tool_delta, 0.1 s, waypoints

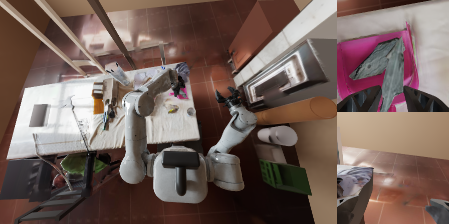R 327 651 303, -22 29 93, 97 -1 23, 79. L 21 795 360, 26 97 -1, -9 1 -100, 23. Camera 870, -9 97 22, 100 9 0

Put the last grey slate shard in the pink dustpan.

L506492498498498506489
